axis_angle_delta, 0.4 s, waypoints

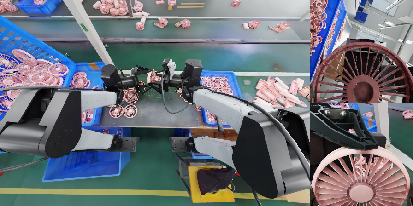R 325 2 177, 29 94 -20, 91 -33 -23, 88. L 326 20 175, 25 -97 -3, 39 7 92, 88. Camera 50 -5 554, 35 0 -94, 1 -100 0

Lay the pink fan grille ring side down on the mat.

right position: 0.0 -0.2 0.2; rotation: 0.04 -1.00 -0.06 0.4; gripper: 9.8
left position: 0.0 0.0 -0.2; rotation: 0.17 0.99 -0.01 0.8; gripper: 4.8
